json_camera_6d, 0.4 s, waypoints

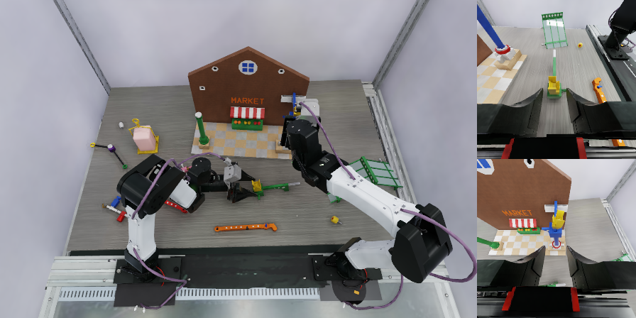R 177 -91 907, 8 -67 74, 100 7 -4, 46. L 49 95 995, 99 -1 11, 7 86 -51, 49. Camera 966, -2 -50 -87
{"right": {"position": [0.177, -0.091, 0.907], "rotation": [0.023, -0.743, -0.669, 0.997, 0.068, -0.042], "gripper": 0.046}, "left": {"position": [0.049, 0.095, 0.995], "rotation": [0.089, -0.516, -0.852, 0.066, 0.857, -0.511], "gripper": 0.049}}

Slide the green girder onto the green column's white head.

{"right": {"position": [0.177, -0.092, 0.907], "rotation": [0.023, -0.743, -0.669, 0.997, 0.070, -0.043], "gripper": 0.046}, "left": {"position": [0.057, 0.091, 0.998], "rotation": [0.077, -0.503, -0.861, 0.070, 0.864, -0.499], "gripper": 0.050}}
